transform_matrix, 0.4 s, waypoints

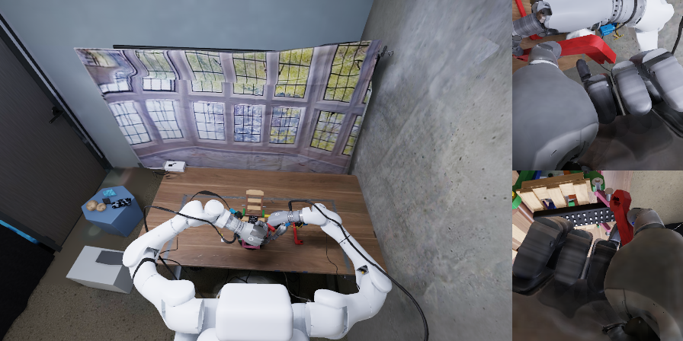R 374 -60 242, -34 24 -91, -62 -78 3, 13, tips -49 -157 229, -47 -176 229, -23 -147 130, -4 -151 127, 16 -156 123. L 357 -46 355, 67 -60 -43, -63 -77 9, 28, tips -68 147 223, -67 183 223, -30 149 127, -9 149 125, 11 154 120. Camera -87 5 1293, 65 0 -76, 2 -100 1
right matrix: 0.704 -0.622 -0.343 0.374 -0.576 -0.782 0.236 -0.060 -0.415 0.031 -0.909 0.242; gripper: 0.013; thumb: -0.049 -0.157 0.229; index: -0.047 -0.176 0.229; middle: -0.023 -0.147 0.130; ring: -0.004 -0.151 0.127; little: 0.016 -0.156 0.123
left matrix: 0.384 -0.635 0.670 0.357 -0.217 -0.768 -0.603 -0.046 0.898 0.086 -0.432 0.355; gripper: 0.028; thumb: -0.068 0.147 0.223; index: -0.067 0.183 0.223; middle: -0.030 0.149 0.127; ring: -0.009 0.149 0.125; little: 0.011 0.154 0.120

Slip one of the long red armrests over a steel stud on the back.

right matrix: 0.622 -0.748 -0.229 0.410 -0.671 -0.661 0.335 -0.068 -0.402 -0.055 -0.914 0.235; gripper: 0.000
left matrix: 0.384 -0.630 0.675 0.329 -0.217 -0.772 -0.597 -0.024 0.898 0.083 -0.433 0.393; gripper: 0.038; thumb: -0.070 0.144 0.224; index: -0.069 0.187 0.224
